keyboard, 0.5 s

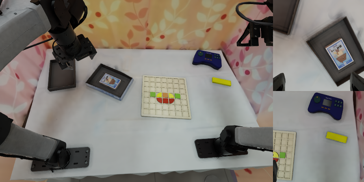R 390 297 351, -3 89 45, 100 1 6, 98. L -191 411 351, -5 97 23, 83 -9 55, 78. Camera 595, 4 87 49, 100 -4 0

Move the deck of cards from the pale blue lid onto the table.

L> d43 f47 w15 k6 q12 l3
